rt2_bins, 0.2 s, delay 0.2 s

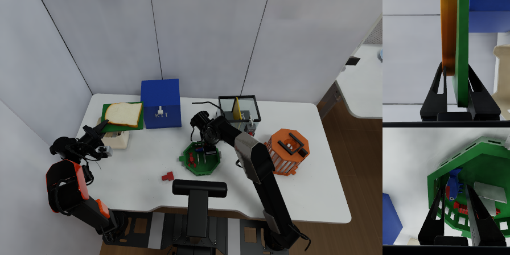R 332 -30 39, 20 12 -97, -94 -26 -23, 25. L 327 355 205, 87 -50 0, 0 -1 -100, 18. Camera -150 5 933, 55 3 -84, 6 -100 0

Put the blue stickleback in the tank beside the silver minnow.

0 129 128 124 128 128 128 191 128 128 128 128 128 128 255
